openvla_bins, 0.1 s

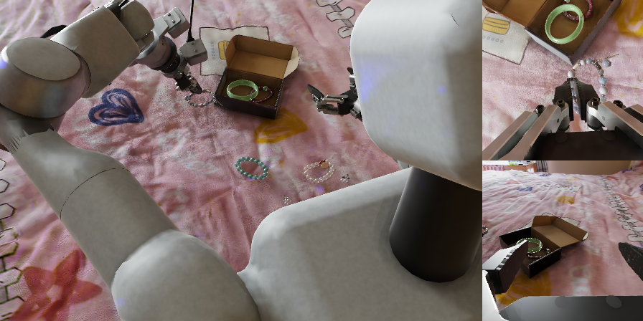R 184 -178 1143, -47 -55 69, 87 -41 26, 100. L -98 -159 1210, 33 27 91, 45 80 -40, 5. Camera 1021, -1 -54 -84

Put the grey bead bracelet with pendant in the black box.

128 128 128 128 128 128 255 137 123 129 131 126 128 0
